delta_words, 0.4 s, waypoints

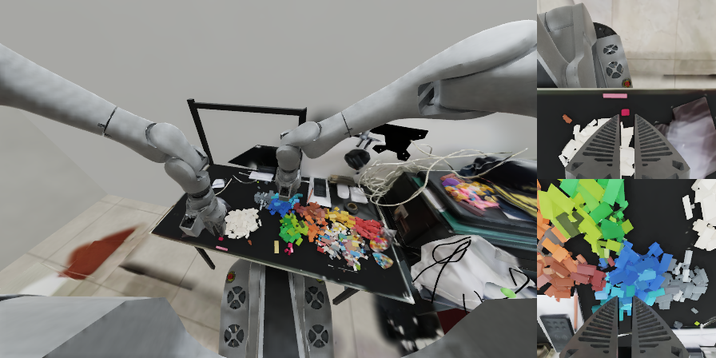R 83 543 488, 7 95 30, -97 0 23, 21. L -203 553 302, 0 100 1, -97 -1 23, 22. Base. Camera 597, -1 67 75, 100 1 0

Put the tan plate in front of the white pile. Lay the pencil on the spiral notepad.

R right 73 up 4 away 9 tipaway 2 cw 8 tipright 1 open 1 L right 149 up 8 near 26 ccw 8 tipright 1
